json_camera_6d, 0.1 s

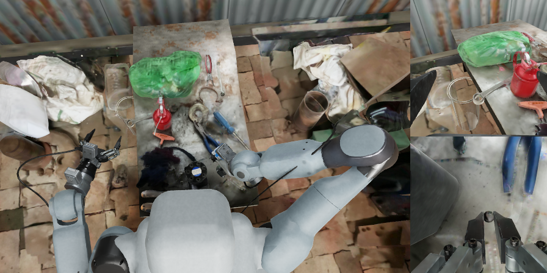R 58 121 1231, -24 10 97, 69 -68 24, 11. L -359 -14 1118, 25 -78 58, 96 26 -7, 101. Camera 1276, 0 -34 -94
{"right": {"position": [0.058, 0.121, 1.231], "rotation": [-0.679, -0.728, -0.092, 0.694, -0.678, 0.243], "gripper": 0.011}, "left": {"position": [-0.359, -0.014, 1.118], "rotation": [0.096, -0.572, -0.815, 0.964, 0.258, -0.067], "gripper": 0.101}}

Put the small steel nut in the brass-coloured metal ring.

{"right": {"position": [0.047, 0.086, 1.242], "rotation": [-0.638, -0.766, -0.079, 0.736, -0.637, 0.228], "gripper": 0.000}, "left": {"position": [-0.359, -0.014, 1.118], "rotation": [0.096, -0.572, -0.815, 0.964, 0.258, -0.067], "gripper": 0.101}}
